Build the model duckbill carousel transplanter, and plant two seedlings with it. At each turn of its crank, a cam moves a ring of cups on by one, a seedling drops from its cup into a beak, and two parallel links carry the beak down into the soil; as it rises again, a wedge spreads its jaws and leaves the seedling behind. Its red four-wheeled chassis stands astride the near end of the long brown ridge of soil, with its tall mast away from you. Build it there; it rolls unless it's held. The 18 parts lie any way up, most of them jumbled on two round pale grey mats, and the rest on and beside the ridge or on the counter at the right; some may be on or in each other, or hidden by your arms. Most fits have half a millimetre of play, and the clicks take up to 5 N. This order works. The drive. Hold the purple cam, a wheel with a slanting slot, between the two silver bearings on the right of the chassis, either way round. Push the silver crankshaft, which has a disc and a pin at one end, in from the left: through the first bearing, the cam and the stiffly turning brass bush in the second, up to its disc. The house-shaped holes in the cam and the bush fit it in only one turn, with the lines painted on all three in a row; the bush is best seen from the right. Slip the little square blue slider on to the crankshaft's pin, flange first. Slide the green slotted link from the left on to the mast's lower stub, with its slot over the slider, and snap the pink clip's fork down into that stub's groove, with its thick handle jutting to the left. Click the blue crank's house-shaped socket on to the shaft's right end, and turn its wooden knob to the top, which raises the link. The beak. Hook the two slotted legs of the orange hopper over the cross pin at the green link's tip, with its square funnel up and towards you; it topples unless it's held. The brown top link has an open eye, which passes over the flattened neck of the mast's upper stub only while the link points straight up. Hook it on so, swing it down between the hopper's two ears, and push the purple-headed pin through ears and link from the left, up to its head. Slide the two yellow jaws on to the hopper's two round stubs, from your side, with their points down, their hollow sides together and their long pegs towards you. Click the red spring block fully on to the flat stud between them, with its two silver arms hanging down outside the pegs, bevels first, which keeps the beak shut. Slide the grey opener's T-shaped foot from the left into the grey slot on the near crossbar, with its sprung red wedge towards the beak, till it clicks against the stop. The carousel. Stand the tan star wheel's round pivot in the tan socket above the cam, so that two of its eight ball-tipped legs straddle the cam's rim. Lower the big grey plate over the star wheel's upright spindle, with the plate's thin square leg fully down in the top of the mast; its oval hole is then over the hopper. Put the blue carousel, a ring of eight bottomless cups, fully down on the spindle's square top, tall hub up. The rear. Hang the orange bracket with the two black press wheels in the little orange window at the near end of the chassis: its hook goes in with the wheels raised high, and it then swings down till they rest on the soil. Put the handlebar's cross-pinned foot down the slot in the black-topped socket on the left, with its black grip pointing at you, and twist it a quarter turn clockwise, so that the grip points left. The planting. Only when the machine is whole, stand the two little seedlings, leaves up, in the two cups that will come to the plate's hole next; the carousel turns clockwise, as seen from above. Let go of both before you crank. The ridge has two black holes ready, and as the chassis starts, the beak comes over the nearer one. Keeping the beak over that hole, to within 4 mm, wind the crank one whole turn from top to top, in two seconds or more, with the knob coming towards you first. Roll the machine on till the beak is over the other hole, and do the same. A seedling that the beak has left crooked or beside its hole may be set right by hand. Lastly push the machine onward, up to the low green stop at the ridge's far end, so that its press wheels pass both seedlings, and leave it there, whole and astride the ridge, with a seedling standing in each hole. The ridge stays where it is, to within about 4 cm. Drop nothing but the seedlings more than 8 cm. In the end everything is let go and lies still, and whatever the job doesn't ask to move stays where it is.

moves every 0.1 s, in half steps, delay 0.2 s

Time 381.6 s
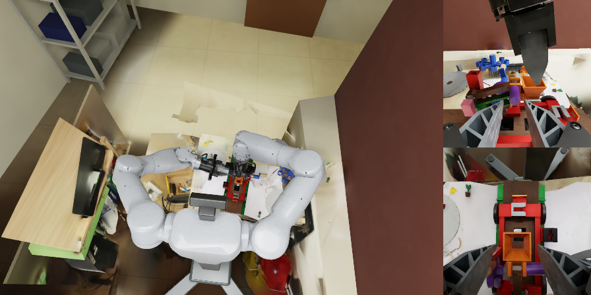C561 R527801372499596474402504519047e582705345 L517806382595526482481500402025e410740355

R532492492509500491500 L474502516503494501500
R528492490508500494500 L475502513501496502500
R526494490508500494500 L476502511501496502500
R527500492508502494500 L482504514503494501500
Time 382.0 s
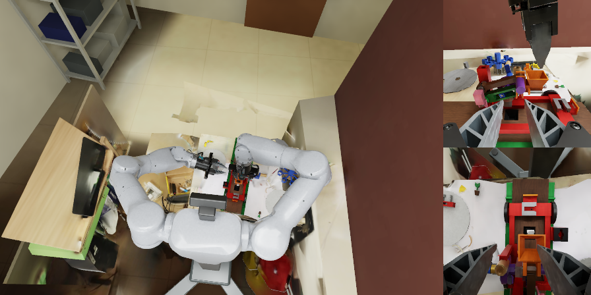C561 R532800369503598479402507519047e585701342 L512806385595527485484501401025e407739353

R526504490508500494500 L488506516503492503500
R528508490506500495500 L491506515503492503500
R528508490506500495500 L490506513503492503500
R528508490508502494500 L491508515502492504500
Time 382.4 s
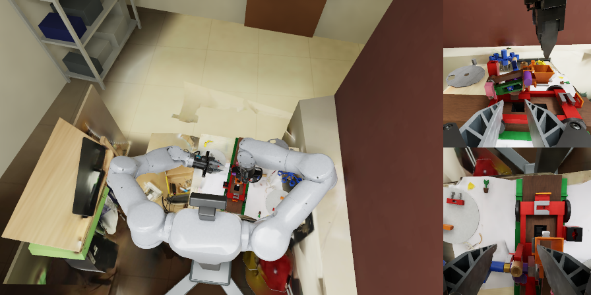C561 R538800367507599485402510519047e588700338 L508807389595528490489503401025e405738352

R526508489508502494500 L491508515501492502500
R527508488508500494500 L491506515503492501500
R523506492506500495500 L492506510503494503500
R523506492506500495474 L492508510502494504496
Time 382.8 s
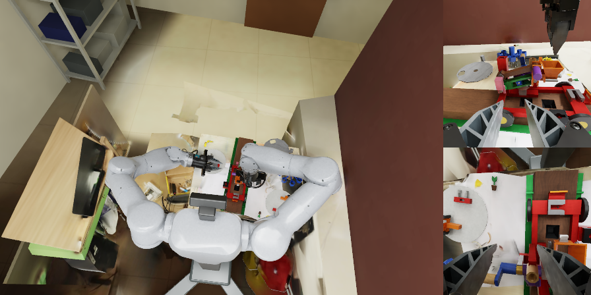C561 R543802365512599491403513520047e592700335 L506808392595530497495505400025e404738351

R525508491508500494474 L492508512503492501500
R527508488506502495485 L491508515503492501500
R527508488506502495500 L490508513502492504500
R528508490508500494500 L491508515502492504500
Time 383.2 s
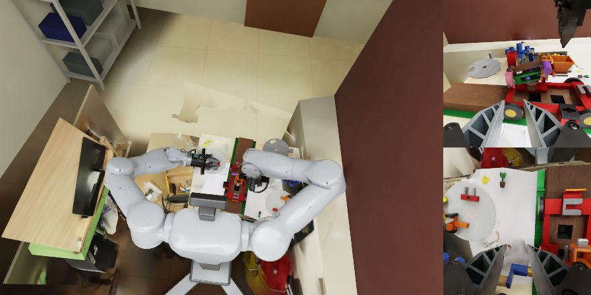C561 R548804363516599496404516521023e594700332 L504809396595532503501507400022e403737351

R527508488508500494500 L490506513503492501500
R527508488508502494500 L491508515503492503500
R522506490506502495500 L493508510502494504500
R522506490505500496500 L493508510501494502500
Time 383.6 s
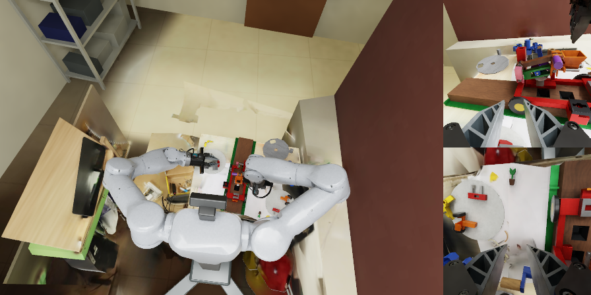C561 R553806361520598502404519522022e597701329 L502810400594533510507510401022e402737350

R526506490506500495500 L492506512503492501500
R529508487507502492500 L490508513503492503500
R529508487507502492500e508498488 L490510513503494503500
R527508488508500494500 L490510513503492501500
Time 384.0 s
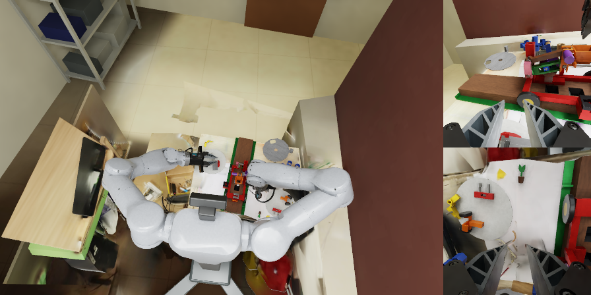C561 R558807359523597506405521523022e600702326 L501811403592535516512512401022e401737350

R526508490508500494500 L491510515501492502500
R526508489506500495500 L490510513502492504500
R522506490505500496500 L493508514503492503500
R524506489506502495500 L493506510503494501500
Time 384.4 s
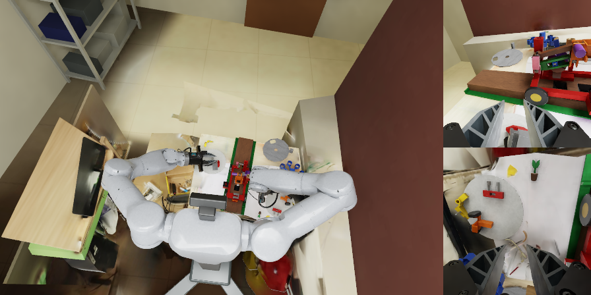C561 R563809357528595512406524524022e602702323 L499813406591536521517514403022e401738349

R526508490508502494500 L493508510501494502500
R527510486506502495500 L490510513502492504500
R528508485506500493500 L489510516503492503500
R528508485507500492500 L490510513503492503500
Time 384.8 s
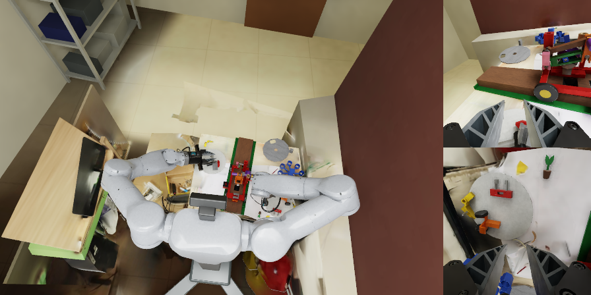C561 R568810356531594517407526525022e604703320 L497814410589537527523517404022e400738349

R527508488508502494500 L490510513502492504500
R527510486506502495500 L490510513501492502500
R523508488506502495500e503498492 L493508510501494502500
R523506488506502495500e501496493 L494508511503494501500
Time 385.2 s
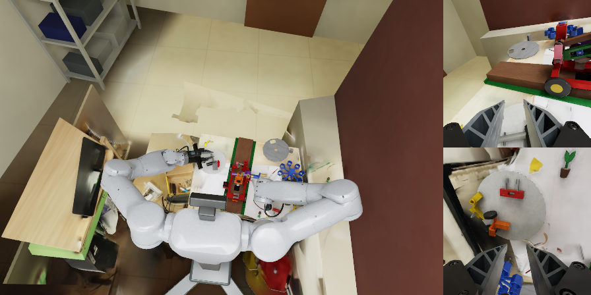C561 R573812353535591522408529527022e606705316 L495815413586538534528520406022e400738349

R525506491506500495500 L493508514503492503500
R526508490506500495500 L491510515503492503500
R527508488508500494500 L495508513503492501500
R527508486508500494500 L495508513501492502500
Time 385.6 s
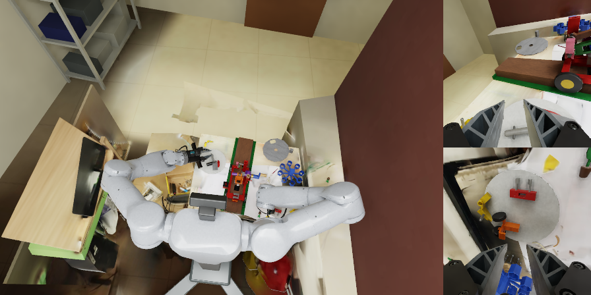C561 R578814351539588527409531528022e607705314 L493817417584538539533522408022e400738348

R526510484506502493500 L495508513502492504500
R527508486506502493500 L494506516503492503500
R523508488505500496500 L499506512
R525508487506502495500 L497506512503494501500
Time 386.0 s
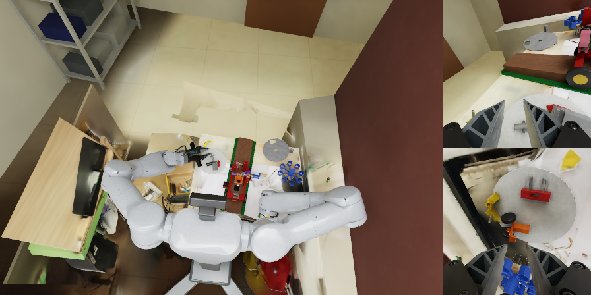C561 R583815349542585532411533530022e608706311 L491818420580539545538525411022e400739348

R526508490508502494500e499500503 L496506515503492501500
R528512483506502493500e498500505 L495508513503492501500
R529510487506500493500 L496508515503492503500
R528510485506500493500 L496508515503494503500
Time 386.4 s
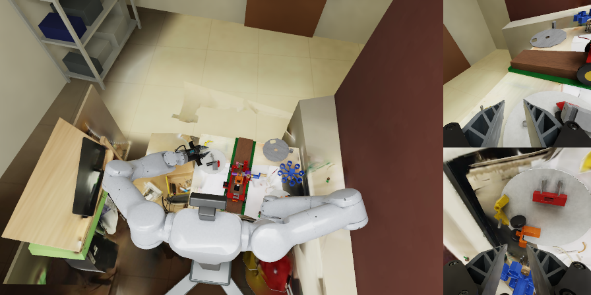C561 R588817347546581536412535533022e608707310 L489819423577539550543527414022e401739348

R527508486506502495500 L497506512503494501500
R523508488505502496500 L497506512501494502500
R522508490504500494500e499504507 L498506510501494502500
R520506491504500494500e496502511 L498502510e500512496
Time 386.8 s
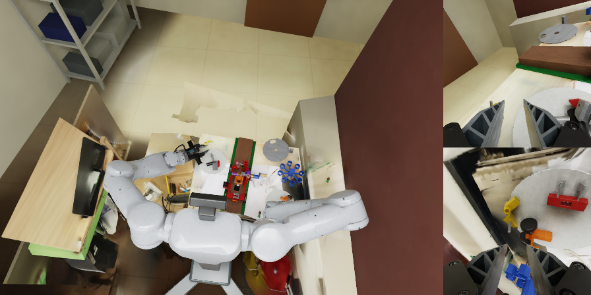C561 R592818345548578540413537534022e609708309 L487820426574539555547530417022e402740349

R512504492 L498506510503496501500
R505502496 L494506511503494501500
L495506509501494502500
L500504509501494502500
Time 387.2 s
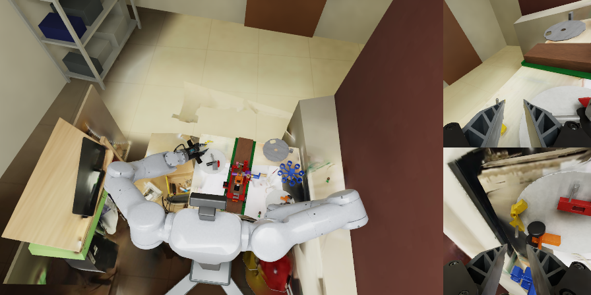C561 R595819344550576542414538535022e609708310 L486821429571539559549532419022e402742348

L501504508
L502504505502498499500
L499504507502496499500
L500504504
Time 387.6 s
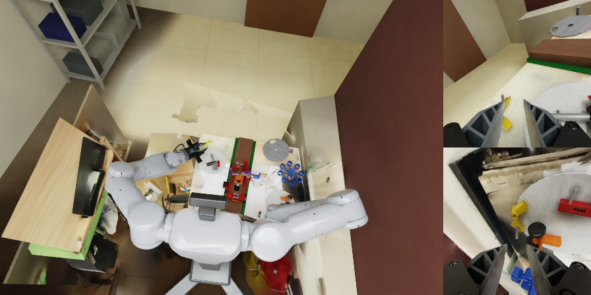C561 R595819344551576542414538535022e608709310 L485822431568539561552533421022e402742348

Re495494513 L502502504501498502500
Re495492513 L500502504
L503502503500498500500
L504502505
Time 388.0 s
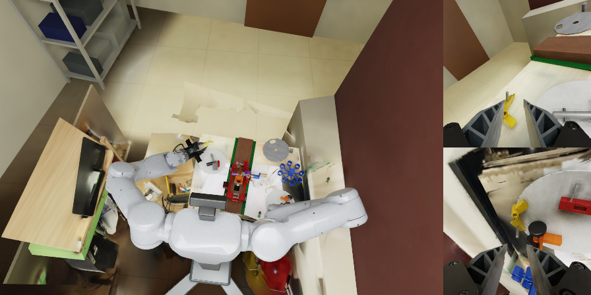C561 R595819344551575542415538535022e608708311 L484823432567539563553534423022e403743348

L502502504502498499500
L502502504
L502504504500498500500
L502502504500496500500
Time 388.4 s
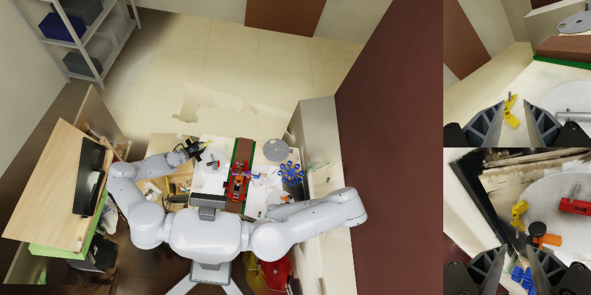C561 R595819344551575542414538535022e608708312 L483823433566539565554535424022e403743349

L502502504
Re494494511 L504502500500498500500
Re495494513 L503502503
L503502501
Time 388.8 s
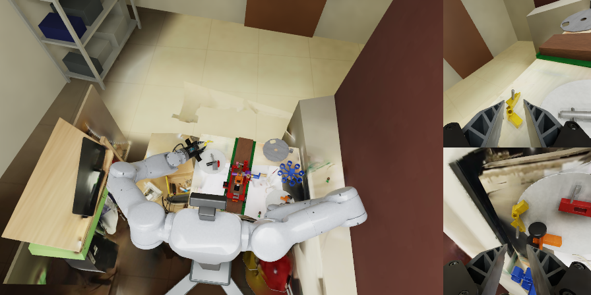C561 R595819344551575542415538535022e608708312 L482823435564539566556536425022e404744349

L504502500
L504502498
L505502498
L505500498
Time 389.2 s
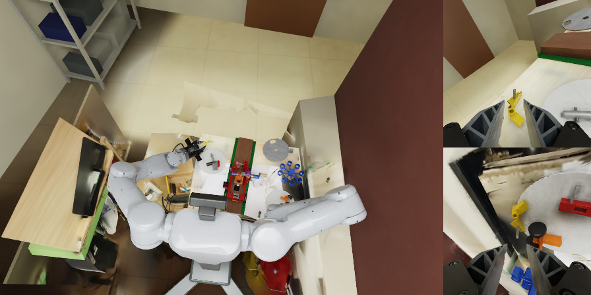C561 R595819344551575542414538535022e607707314 L482823435563539567556536426022e404744349

L504500498
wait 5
R506506504 L507504506
R510512508503500501500 L512506512503500501500
R510516508 L513508514
R509516505 L510508513
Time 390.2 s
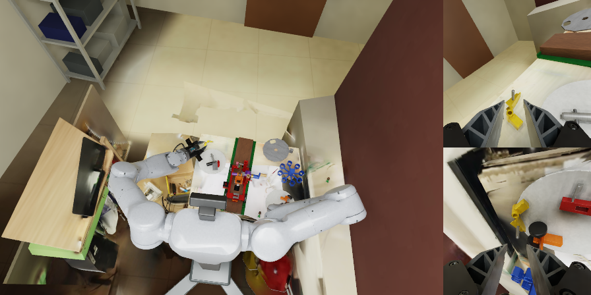C561 R596820345551575542414538535022e607708314 L484824436564539567556536425022e405744349

R508514503 L509506511
R505510502 L506504508
R503508503 L505504506
R503510503 L506506508
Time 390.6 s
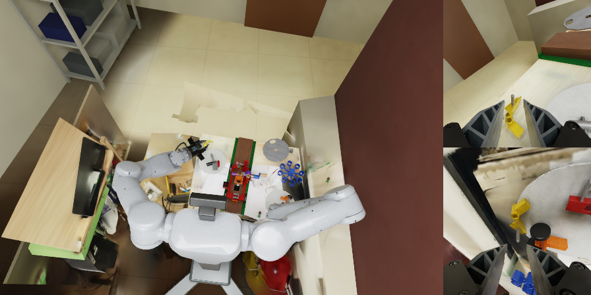C561 R598822346551575543414538535022e607709314 L486825438564538567556537426022e408746351

R505510502501500502500 L506506508
R505508502 L506504508
R505508502 L503504507
R505508502 L505502506
